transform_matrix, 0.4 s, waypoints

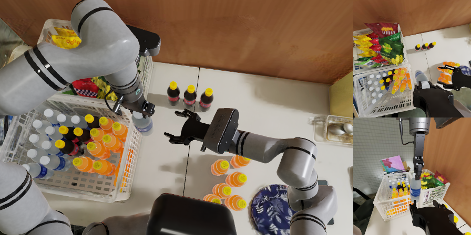R 305 57 362, 23 82 -53, 96 -27 0, 64. L 306 151 426, 0 0 -100, -17 -98 0, 29. Camera 127 21 1008, 30 5 -95, 18 -98 0
right matrix: 0.143 0.963 0.227 0.305 0.511 -0.268 0.817 0.057 0.848 0.000 -0.531 0.362; gripper: 0.064
left matrix: 0.985 -0.173 0.004 0.306 -0.173 -0.985 0.002 0.151 0.003 -0.003 -1.000 0.426; gripper: 0.029

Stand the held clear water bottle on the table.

right matrix: 0.136 0.965 0.223 0.300 0.507 -0.261 0.821 0.076 0.851 0.001 -0.525 0.365
left matrix: 0.984 -0.175 0.004 0.309 -0.175 -0.984 0.003 0.144 0.004 -0.004 -1.000 0.426; gripper: 0.000
